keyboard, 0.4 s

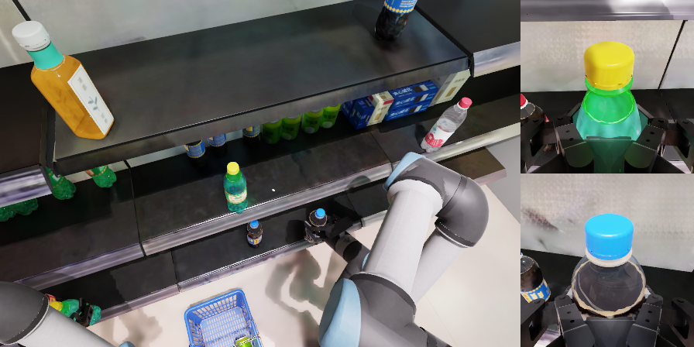R 212 1008 422, -45 50 74, 86 0 52, 60. L -566 966 126, -26 50 83, 95 1 30, 56. Camera 1279, 1 85 53, 100 -1 0

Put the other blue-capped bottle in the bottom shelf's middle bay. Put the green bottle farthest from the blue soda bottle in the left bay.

R> a66 f53 w29 q4 x40 L> a54 f76 w46 q4 x39
